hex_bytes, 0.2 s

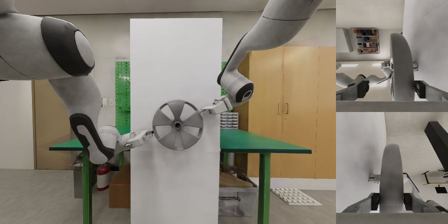R 188 22 572, -90 43 5, -5 0 -100, 41. L -90 136 560, 95 -31 2, -2 0 100, 78. Camera 254, 0 2 100, 100 -1 0

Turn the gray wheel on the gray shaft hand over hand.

8058058058027FC7FCFFF8058007FE800800800000
